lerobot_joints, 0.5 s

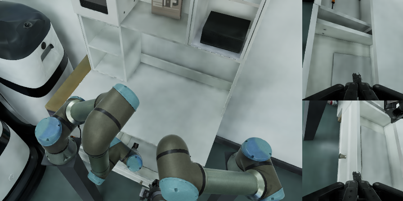R joints 192 -29 128 -198 -128 202, -63 -12 38, 58 24 -78, 81 -28 51, 0. L joints -26 -44 141 -162 -65 -17, 117 119 61, 56 17 -81, 82 -29 50, 0. Camera -522 -57 1482, 58 6 -81, 10 -99 0
{"right_j1.pos": 191.9, "right_j2.pos": -28.8, "right_j3.pos": 127.8, "right_j4.pos": -198.0, "right_j5.pos": -127.8, "right_j6.pos": 201.9, "right_grip.pos": 0, "left_j1.pos": -25.8, "left_j2.pos": -43.9, "left_j3.pos": 140.9, "left_j4.pos": -161.9, "left_j5.pos": -65.3, "left_j6.pos": -17.0, "left_grip.pos": 0}

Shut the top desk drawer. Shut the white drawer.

{"right_j1.pos": 193.2, "right_j2.pos": -25.4, "right_j3.pos": 121.2, "right_j4.pos": -186.3, "right_j5.pos": -131.0, "right_j6.pos": 206.5, "right_grip.pos": 0, "left_j1.pos": -25.8, "left_j2.pos": -43.9, "left_j3.pos": 140.9, "left_j4.pos": -161.8, "left_j5.pos": -65.3, "left_j6.pos": -17.0, "left_grip.pos": 0}
